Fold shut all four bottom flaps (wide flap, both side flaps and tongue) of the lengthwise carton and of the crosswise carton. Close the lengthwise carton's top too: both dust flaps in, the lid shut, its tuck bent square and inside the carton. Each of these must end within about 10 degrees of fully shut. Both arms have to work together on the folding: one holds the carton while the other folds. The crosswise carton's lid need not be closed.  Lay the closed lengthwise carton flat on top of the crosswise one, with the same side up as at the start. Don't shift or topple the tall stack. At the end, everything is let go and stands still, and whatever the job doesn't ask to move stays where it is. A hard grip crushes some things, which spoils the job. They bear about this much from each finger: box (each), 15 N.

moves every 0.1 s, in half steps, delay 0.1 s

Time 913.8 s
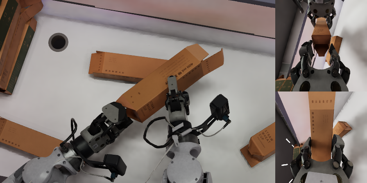C579 R524775312494536593527591467067e528765175 L496776292578501562525591467038e391754200

L510500510500500500484
L510502508500500500491
L508502508
L505502505
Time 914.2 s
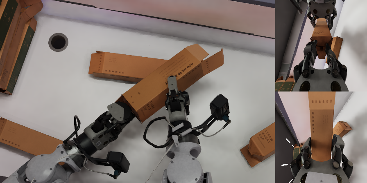C579 R525775312494536593527591467067e528765175 L498777294579501562525591467026e393755201

hold
hold
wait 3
L477502487500504500490
L453502474500508500490
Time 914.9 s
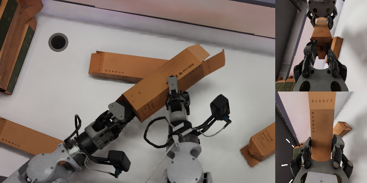C579 R524775312494536593527591467067e528765175 L496776292580500560525591467019e390753201

L433514484500506502479
L430520499500502502484
L435532529500500502494
L442538550
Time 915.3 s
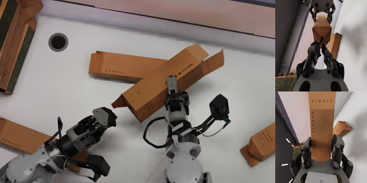C579 R524775312494536593527591467067e528765175 L485780293581500558525591466000e385750202

L457532563
L471526562
L503516551
L528506541
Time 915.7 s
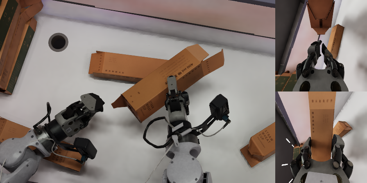C579 R524775312494536593527591467067e528765175 L480786305581500559524591466000e386752208

L538494514
L534488496
L535480474
L534474461
